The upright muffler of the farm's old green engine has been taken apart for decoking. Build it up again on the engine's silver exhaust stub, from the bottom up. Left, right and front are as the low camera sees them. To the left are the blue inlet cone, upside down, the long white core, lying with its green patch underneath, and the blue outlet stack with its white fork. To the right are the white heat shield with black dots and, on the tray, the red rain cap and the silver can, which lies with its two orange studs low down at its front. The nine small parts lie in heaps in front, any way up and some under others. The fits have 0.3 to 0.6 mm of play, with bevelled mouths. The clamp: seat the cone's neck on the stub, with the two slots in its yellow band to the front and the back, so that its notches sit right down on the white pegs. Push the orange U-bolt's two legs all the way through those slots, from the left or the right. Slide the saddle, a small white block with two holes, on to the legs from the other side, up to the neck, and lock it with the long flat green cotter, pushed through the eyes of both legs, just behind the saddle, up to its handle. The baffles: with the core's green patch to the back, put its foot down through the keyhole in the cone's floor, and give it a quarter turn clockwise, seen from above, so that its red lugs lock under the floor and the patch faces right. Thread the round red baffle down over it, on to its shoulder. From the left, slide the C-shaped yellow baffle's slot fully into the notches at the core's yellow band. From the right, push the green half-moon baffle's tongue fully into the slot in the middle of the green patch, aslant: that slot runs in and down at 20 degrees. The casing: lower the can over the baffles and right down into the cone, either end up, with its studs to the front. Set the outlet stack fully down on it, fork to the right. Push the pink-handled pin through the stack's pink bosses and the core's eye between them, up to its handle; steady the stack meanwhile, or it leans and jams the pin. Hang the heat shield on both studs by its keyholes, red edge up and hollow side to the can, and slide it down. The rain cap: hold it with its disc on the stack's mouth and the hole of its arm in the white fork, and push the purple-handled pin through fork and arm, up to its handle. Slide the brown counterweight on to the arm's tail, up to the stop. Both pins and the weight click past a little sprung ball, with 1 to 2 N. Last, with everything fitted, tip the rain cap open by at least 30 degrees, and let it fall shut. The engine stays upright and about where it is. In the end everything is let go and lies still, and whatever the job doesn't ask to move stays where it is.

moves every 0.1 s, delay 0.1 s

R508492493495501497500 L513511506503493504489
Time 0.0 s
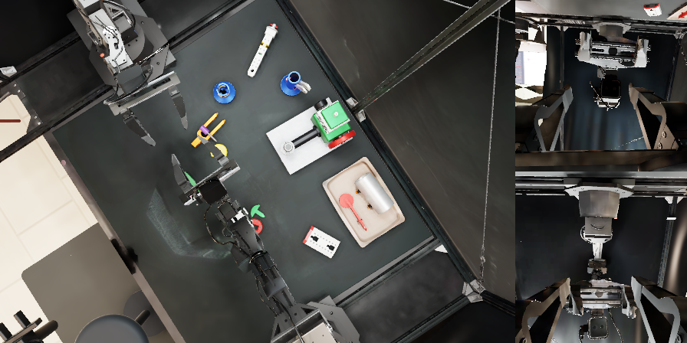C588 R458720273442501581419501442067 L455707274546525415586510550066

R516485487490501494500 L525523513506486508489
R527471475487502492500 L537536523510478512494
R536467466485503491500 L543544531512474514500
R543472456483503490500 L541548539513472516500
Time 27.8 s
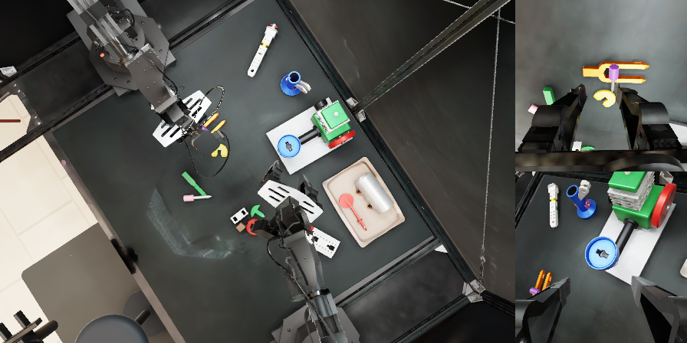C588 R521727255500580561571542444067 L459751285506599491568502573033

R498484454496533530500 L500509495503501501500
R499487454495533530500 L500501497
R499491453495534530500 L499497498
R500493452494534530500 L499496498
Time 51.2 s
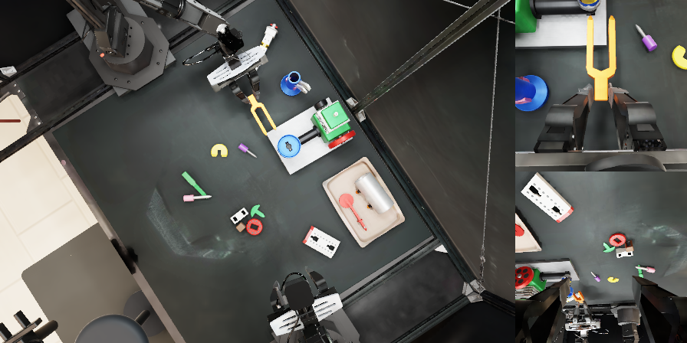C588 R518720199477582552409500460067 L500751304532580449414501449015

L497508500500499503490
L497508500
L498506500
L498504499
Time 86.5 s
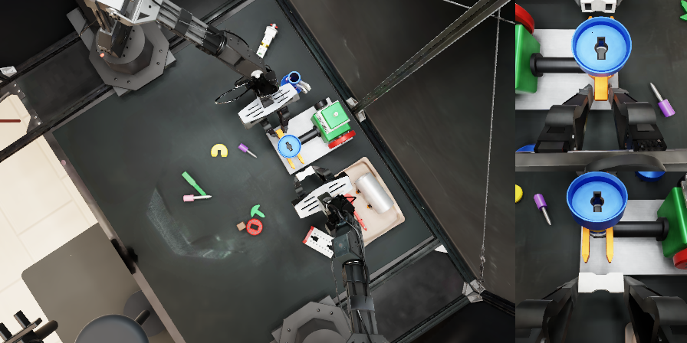C588 R533755259473582550587499549045 L518753282527583451415497448015

R494500505 L501500497
R495499503 L501500497
R496500501 L501499497
R495500500 L501500497
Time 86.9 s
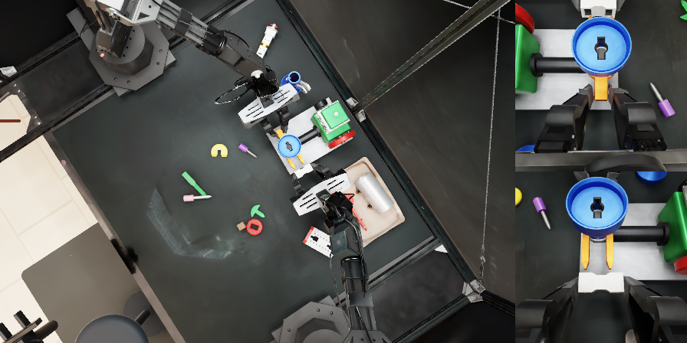C588 R532755260473582550587499549045 L518753282527583451415497448015

R496499501 L501500497
R496499501 L501499497
R497500500 L501500497
L501500497
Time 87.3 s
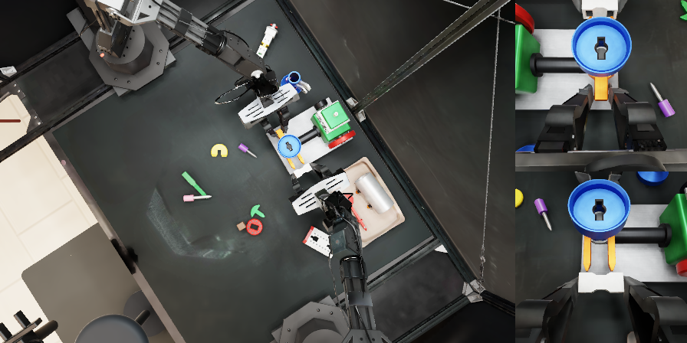C588 R531755261473582550587499549045 L518753282527583451415497448015

L501500497
L501500497
L501500497
L501500497
L501499497
L501499497
L501500497
L501500497
L501499497
L501500497
L501500497
L501499497
R499500501 L501499497
R499500502 L501500497
R498499504 L501500497
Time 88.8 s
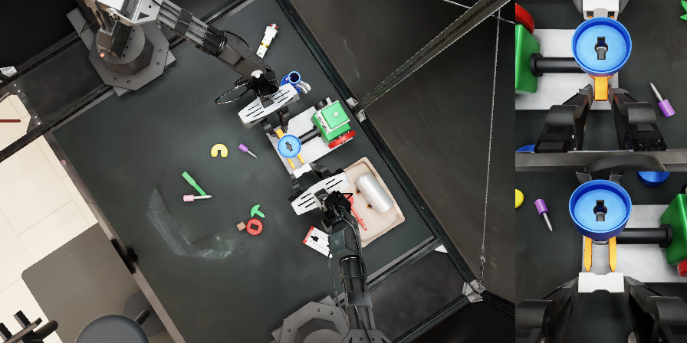C588 R531756261473582550587499549045 L518753282527583451415497448015

R498498505 L501500497
R497497507 L501500497
R497498508 L501500497
R497498507 L501500497
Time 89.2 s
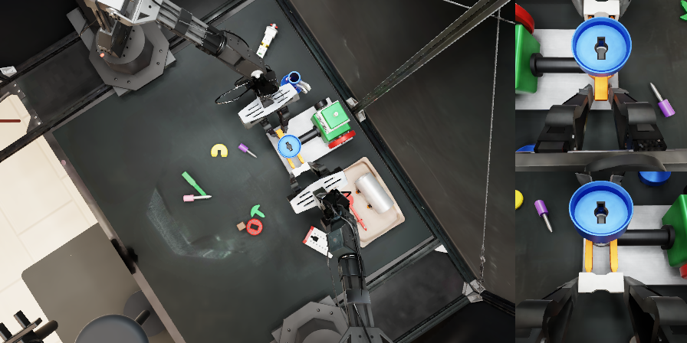C588 R530756262473582550587499549045 L518753282527583451415497448015

R498498506 L501499497
R499497504 L501500497
R499498503 L501500497
R499498502 L501500497
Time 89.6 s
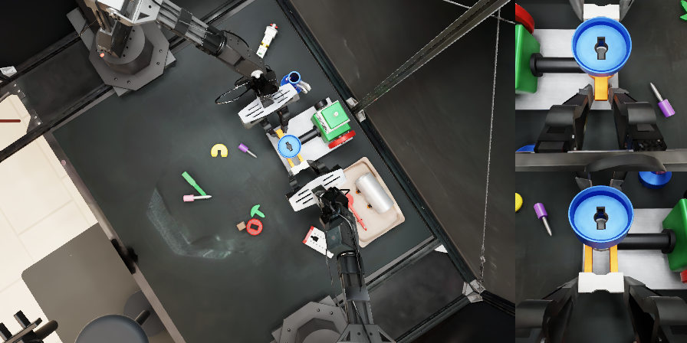C588 R530756263473582550587499549045 L518753282527583451415497448015

R499498502 L500501497
R500498502 L501500497
R500498501 L501500497
L501499497
L501499497
L501500497
L501500497
L501499497
L501499497
L501500497
L501500497
L500500497
L501499497
R497500506 L501499497
R494499512 L501499497
R494499511 L501500497
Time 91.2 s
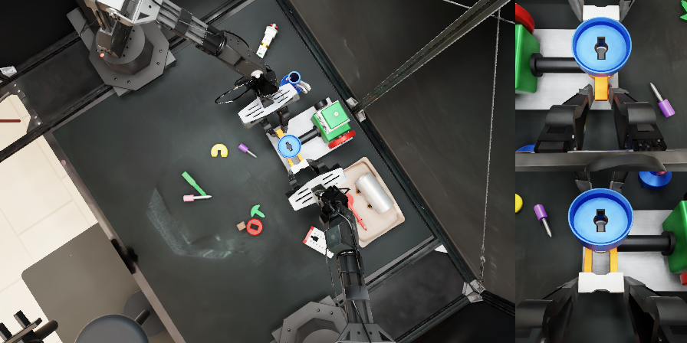C588 R529755264473582550587499549045 L518753282527583451415497448015

R494499511 L500500497
R493499511 L501499497
R493499512 L501499497
R493499511 L500500497
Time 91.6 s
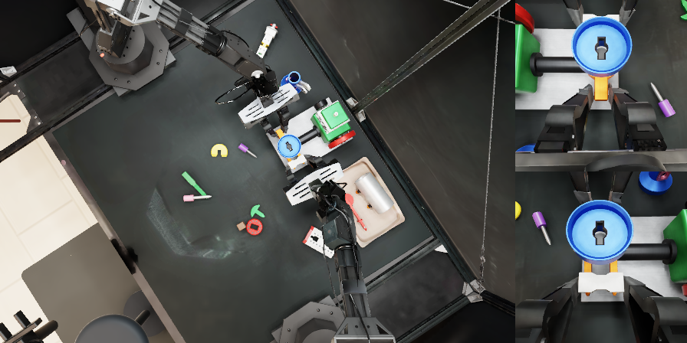C588 R528755267473583549587500549045 L518753282527583451415497448015

R493499512 L500500497
R492500512 L501499497
R495500508 L500499498
R497500506 L500499498
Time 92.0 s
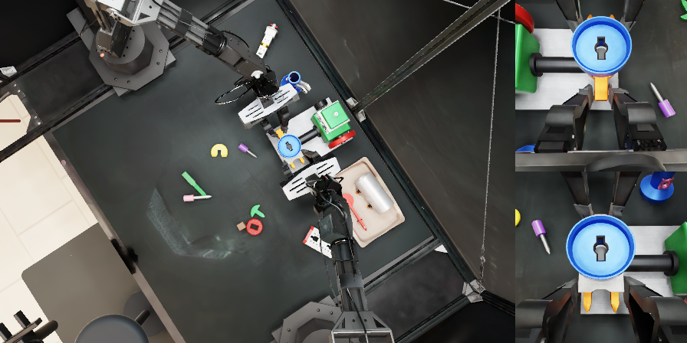C588 R526755270473582550587499549045 L518753282527583451415497448015

R498501505 L500499498
R498500504 L500499498
R500501502 L500499498
R499501502 L500499498
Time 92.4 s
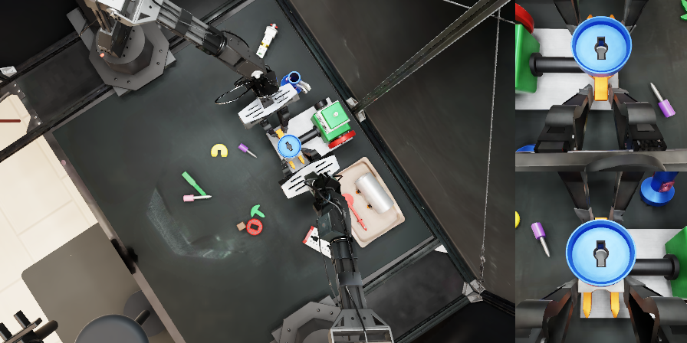C588 R525755271473582550587499549045 L518753282527583451415497448015

R499501502 L500499498
R499501502 L500499498
R499500502 L500499498
R499500502 L500499498
R500500502 L500499498
R500500502 L501499498
R499500502 L501499498
R499501502 L501499498
R499500502 L500499498
R500500502 L500499498
R500500502501500500514 L500499498
R499500502501500500514 L500499498
R499501502500501500511 L500499498
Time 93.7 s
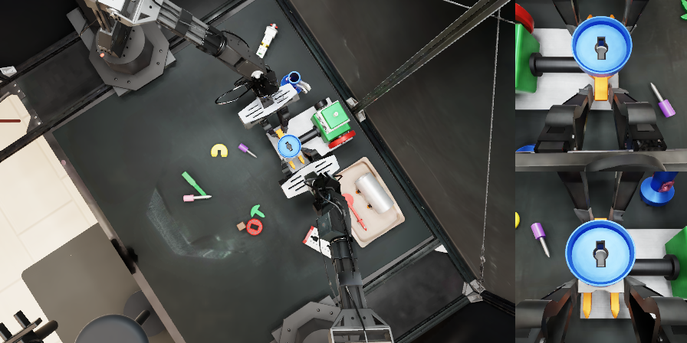C588 R525754272473582551587499548057 L518753282527583451415497448015

R499503498 L501499498
R500503497 L500499498
R500502498 L500499498
R500501498 L500499498
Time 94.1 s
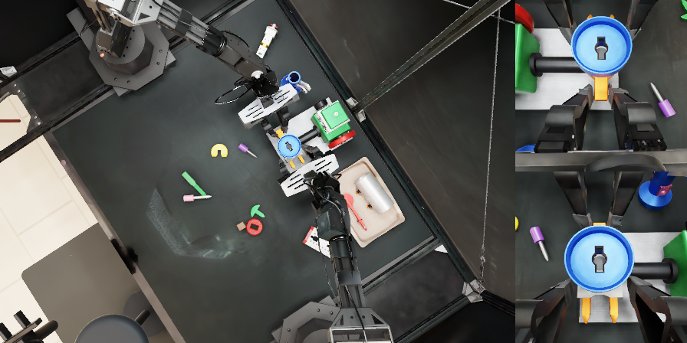C588 R525755272473582551587499549058 L518753282527583451415497448015

R500502498 L500499498
R500502498 L500499498
R500501498 L500499498
R500501499 L500499498
R500501499 L500499498
L500499498
L500499498
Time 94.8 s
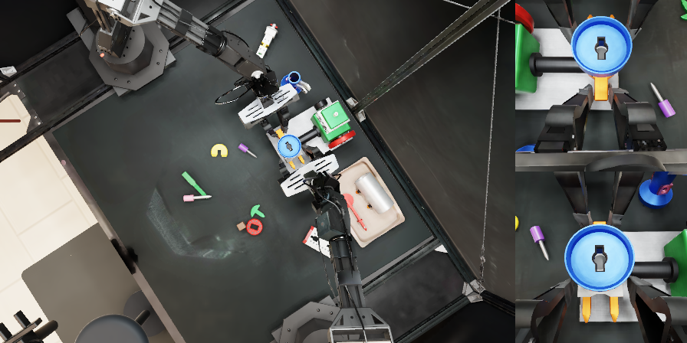C588 R525755272473582550587499549058 L518753282527583451415497448015

L500499498
L500499498
L500499498
L500499498
L500499498
L500499498
R504492495 L500499498
R507483490 L500499498
R504469484503494497500 L500499498
R500458481507488494500 L500499498
R489456479510477489478
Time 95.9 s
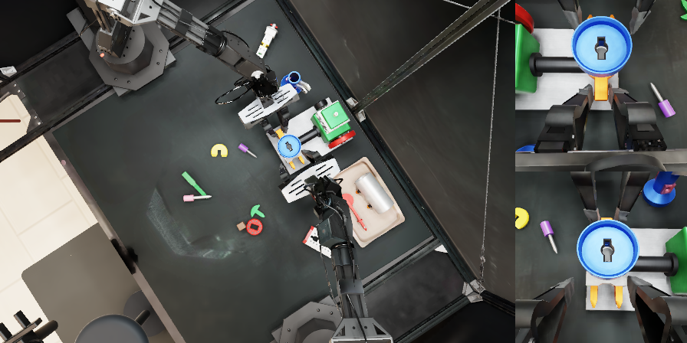C588 R525749266472583549584496554058 L518753282527583451415497448015

R478457478513468485478
R469462479514461482488 L500499498
R467465481514460481500 L500499498
R468470483514459481500 L500499498
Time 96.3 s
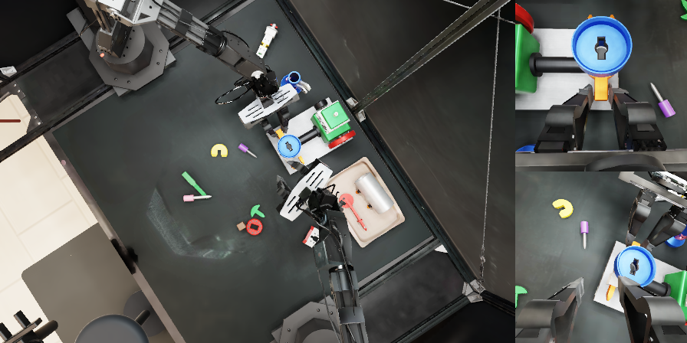C588 R515737259467582546550473582037 L518753282527583451415497448015

R469469487515459481500 L500499498
R470472491515459481500 L500499498
R470474493515458481500 L500499498
R469477496515458482500 L500499498
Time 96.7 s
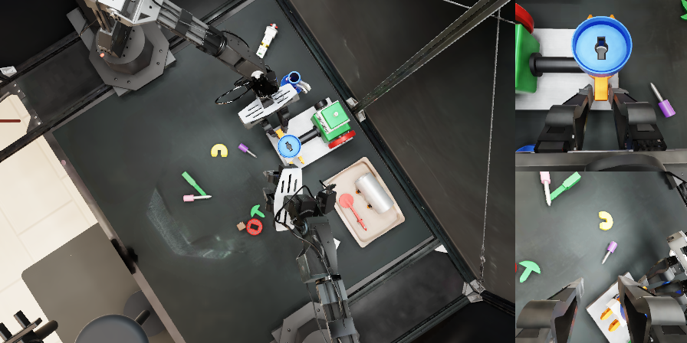C588 R503730254464584540494455589037 L518753282527583451415497448015

R469480497515458482500
R467486500514458482500
R467492503512458481500 L500499498
R464497505512458481500 L500499498
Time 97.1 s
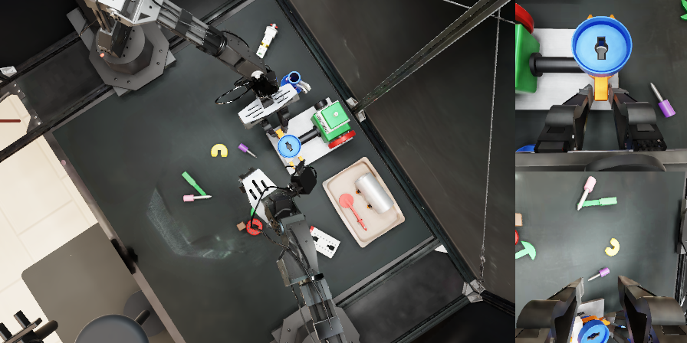C588 R491727252464587533441451565037 L518753282527583451415497448015

R463500507511458482500
R459505508511457482500 L500499498
R457508510510457483500
R453514510509457483500 L500499498
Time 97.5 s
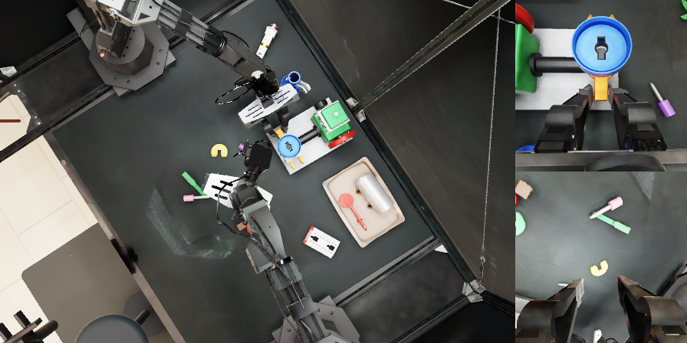C588 R477731252469592524408464518037 L518753282527583451415497448015

R452518510509457483500 L500499498
R449527509508457484500 L500499498
R447531508507457484500 L501499498
R450536505506461485500 L500499498
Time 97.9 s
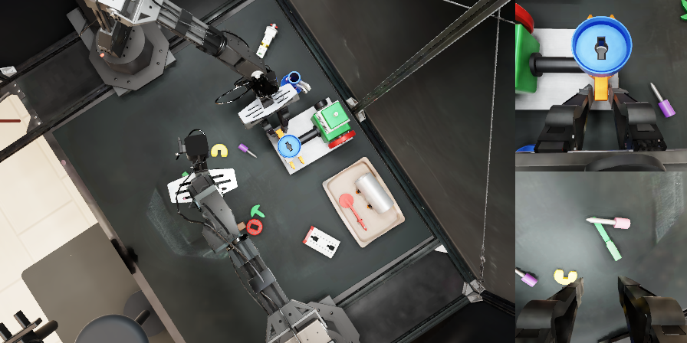C588 R460743254479597515408485464037 L518753282527583451415497448015

R452538502505464487500 L500499498
R465527502504475492500 L500499498
R476515503503484495500 L501499498
R488501506503492499500 L500499498
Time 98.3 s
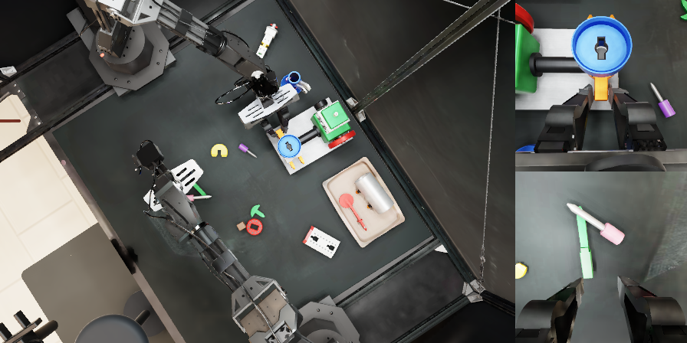C588 R447757252488599511424498435037 L518753282527583451415497448015

R495493507502497501500 L500499498
R497490507502499502500 L500499498
R498489507502499502500 L500499498
R498489507503499502500 L500499498
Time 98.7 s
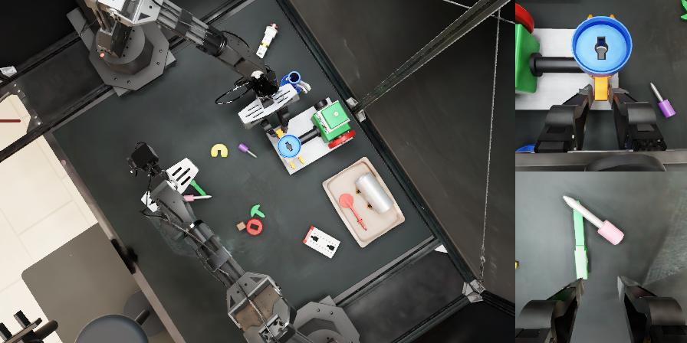C588 R447759252489599510426499433037 L518753282527583451415497448015

R497488506503500502500 L500499498
R498490506 L500499498
R499491504 L500499498
R499493502
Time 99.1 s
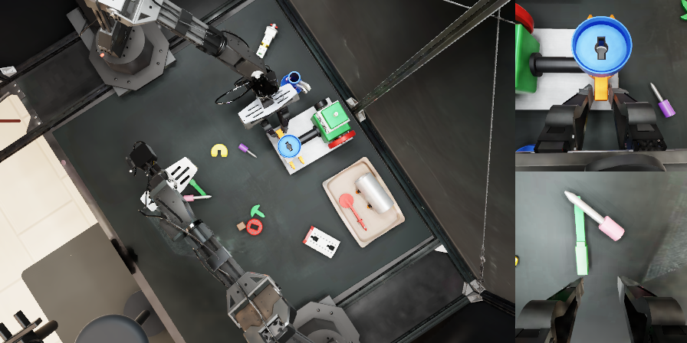C588 R446758253488599512426499432037 L518753282527583451415497448015

R500494502 L500499498
R500494502 L500499498
R500494502 L500499498
R500495501 L500499498
R500497501 L500499498
L500499498
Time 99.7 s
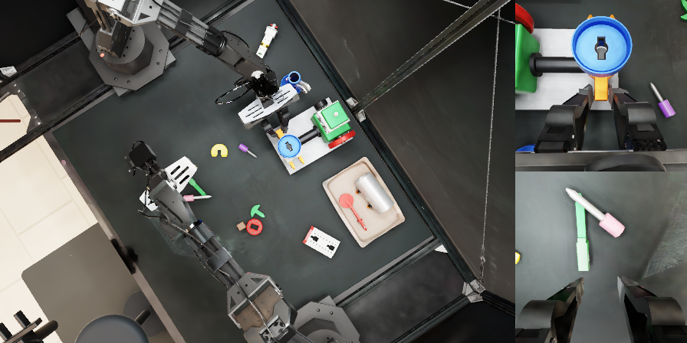C588 R446756253488598513426499432037 L518753282527583451415497448015

L500499498
L500499498
L501499498
L500499498
L500499498
R505505503 L500499498
R510510507 L500499498
R514516509 L500499498
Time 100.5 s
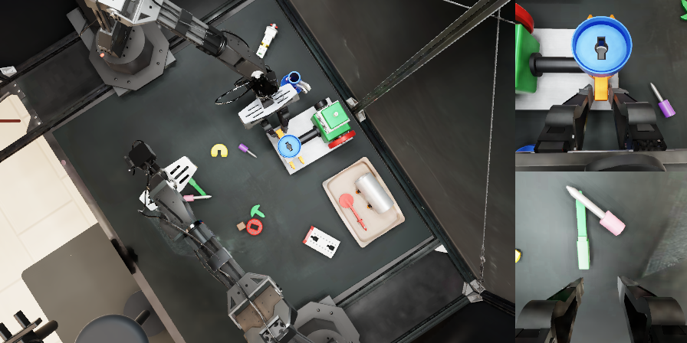C588 R446756254487598514427500432037 L518753282527583451415497448015

R515520508
R512518504 L500499498
R508520500 L500499498
R503520497497499499500 L500499498
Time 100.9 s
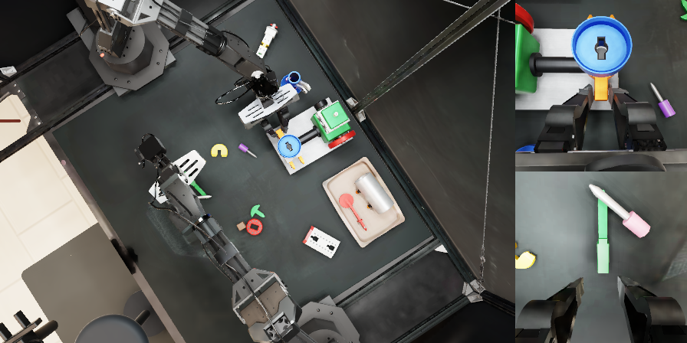C588 R451759258486598515426500433037 L518753282527583451415497448015

R503521497497499499500 L500499498
R503520496497499498500 L501499498
R503523495497499498500 L500499498
R503524495497499498500 L500499498
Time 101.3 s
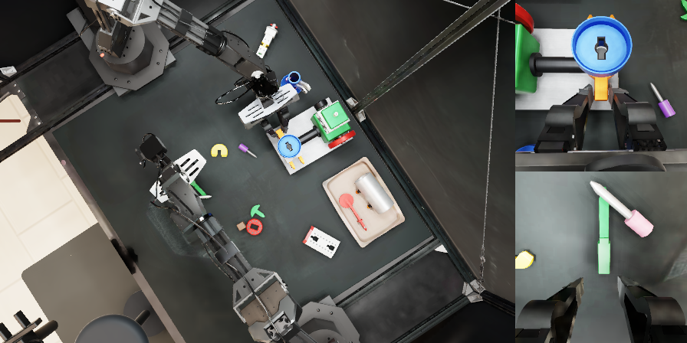C588 R450760259485598515426499432037 L518753282527583451415497448015

R503526494497499497500 L500499498
R503524494497499497500 L500499498
R503522494497500498500 L500499498
R504522494496500498500 L500499498
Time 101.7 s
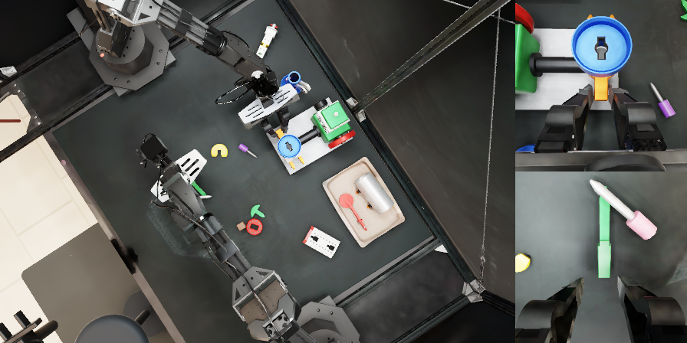C588 R450762259485598516426499432037 L518753282527583451415497448015

R504520495496500497500 L500499498
R503519494497500497500 L501499498
R503517495497499498500 L501499498
R502515496497499498500 L500499498
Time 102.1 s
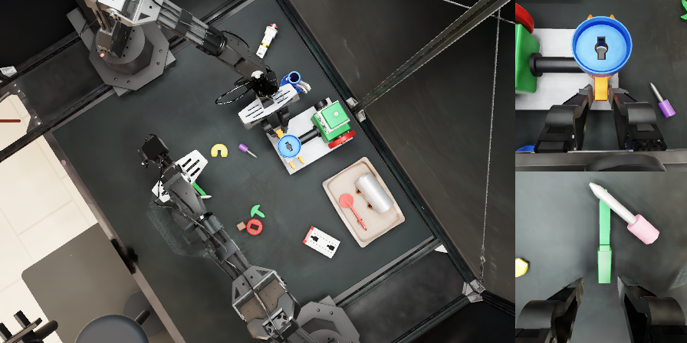C588 R450764258486598515426499432037 L518753282527583451415497448015

R503515496497500498500 L500499498
R502511496 L500499498
R500506498 L500499498
R501504499
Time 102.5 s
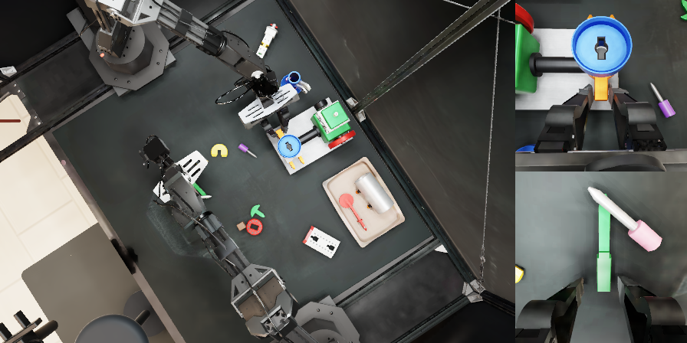C588 R451766258487598513427499432037 L518753282527583451415497448015

R500503499 L500499498
R501503499 L500499498
R500503499 L500499498
R501503499 L500499498
R501503499
R501503499 L500499498
R501503499 L500499498
R500502499 L501499498
R500502499 L500499498
R501502499 L501499498
R501500500 L501499498
R501498500 L501499498
L500499498
L501499498
L500499498
L500499498
R501499499500500500464 L500499498
R501499500500500500464 L500499498
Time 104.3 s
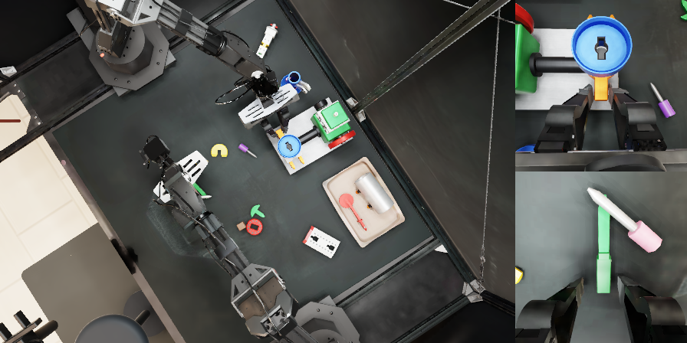C588 R451767257487598512426498432022 L518753282527583451415497448015

R501499501501500500479 L500499498
R501499502501500500488 L500499498
R501499502501500500488
R501499501501500500488 L500499498
R501499501 L501499498
L500499498
L500499498
L501499498
L500499498
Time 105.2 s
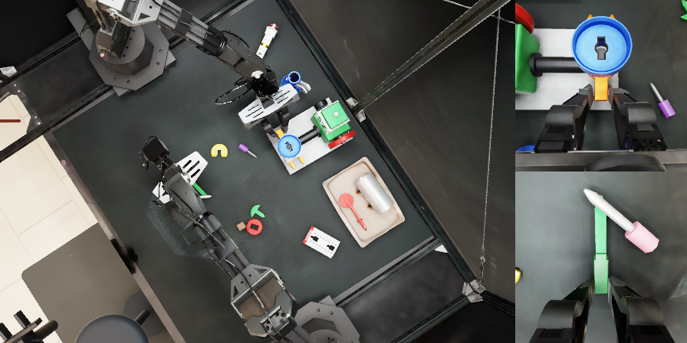C588 R451767257487598512427499432013 L518753282527583451415497448015

L501499498
L500499498
L500499498
L500499498
L500499498
L500499498
L500499498
L500499498
R499497508 L501499498
R498494515 L501499498
R497485520 L500499498
R497477520 L501499498
R503470516501493500490 L500499498
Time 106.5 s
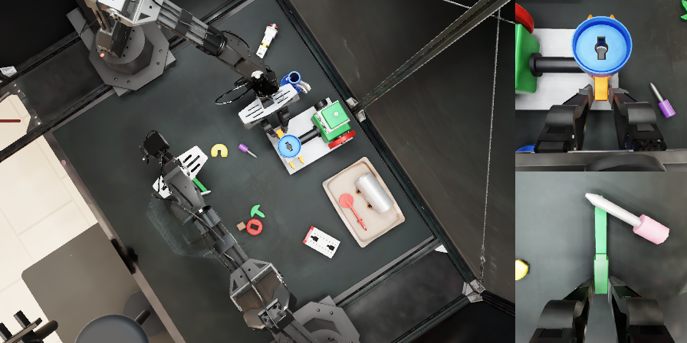C588 R451765262489599511426499433013 L518753282527583451415497448015

R510468511501487499490 L501499498
R527474505501474498490 L500499498
R541476502501464497490 L501499498
R554475497501459498490 L500499498
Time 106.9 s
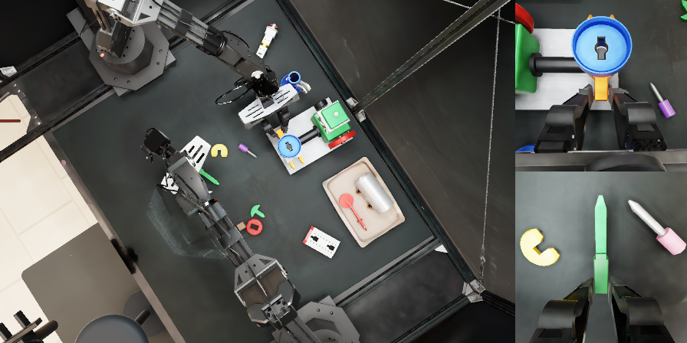C588 R461761263492599506451501413013 L518753282527583451415497448015

R559478493501457498490 L501499498
R557481485500455499490 L500499498
R555484480500454500490 L500499498
R550486474499457502490 L500499498
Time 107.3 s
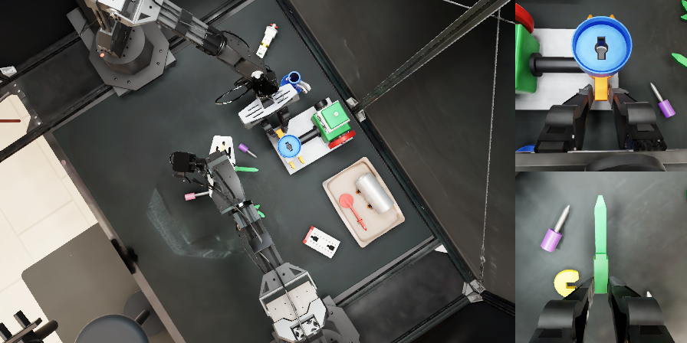C588 R485759258495600499508499400013 L518753282527583451415497448015

R547488472499460503490 L500499498
R533490478499471503490 L500499498
R520490484500482503490 L500499498
R506492491500492502490 L501499498
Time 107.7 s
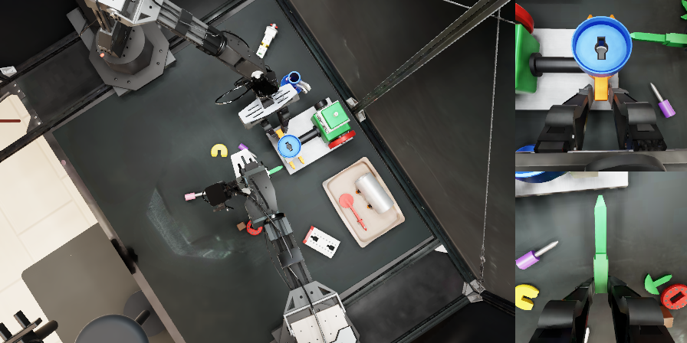C588 R500758250495600494547497412013 L518753282527583451415497448015

R498491496501497502490 L501499498
R496492499 L500499498
R495492499 L500499498
R495492500
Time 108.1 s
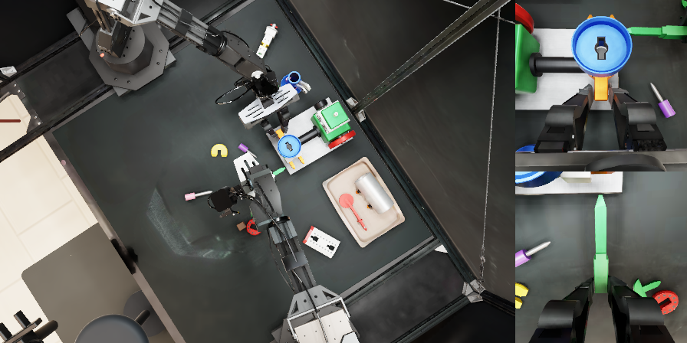C588 R501758249495600493549497413013 L518753282527583451415497448015

R495492499 L500499498
R496493500 L501499498
R497496499 L501499498
R497498499 L501499498
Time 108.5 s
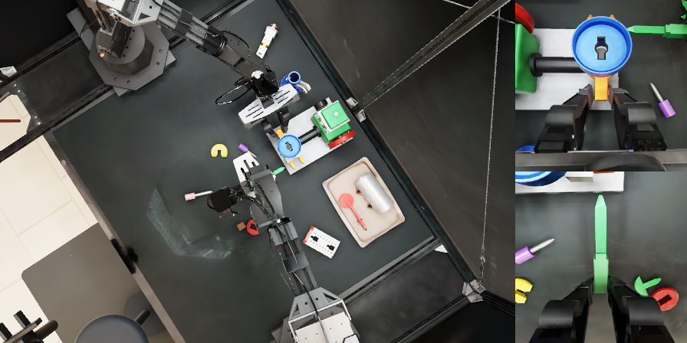C588 R500756249493600494549498413013 L518753282527583451415497448015

R498499499 L500499498
hold
L500499498
L500499498
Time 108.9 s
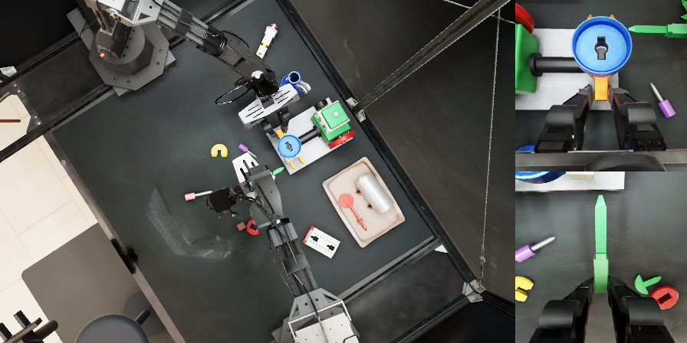C588 R500756249493600494549499413013 L518753282527583451415497448015

L500499498
R502500501 L500499498
R505500503500499500490 L500499498
R506500503
R507500504 L500499498
R509500506 L500499498
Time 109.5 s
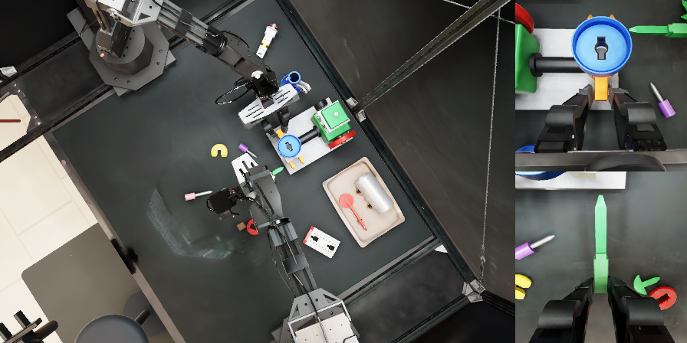C588 R500756249493600494551498414013 L518753282527583451415497448015

R509500506 L500499498
R508500505 L501499498
R507500505
R505500505 L500499498
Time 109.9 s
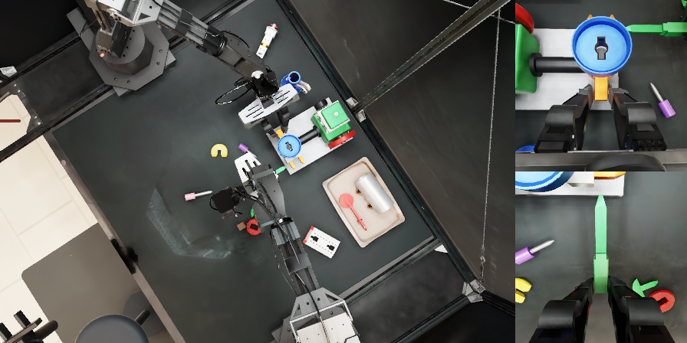C588 R502756249493600494551498414013 L518753282527583451415497448015

R505500504 L500499498
R504500504 L500499498
R503500504 L500499498
R504500505 L500499498
R504500504 L500499498
R503499504
R502500503 L501499498
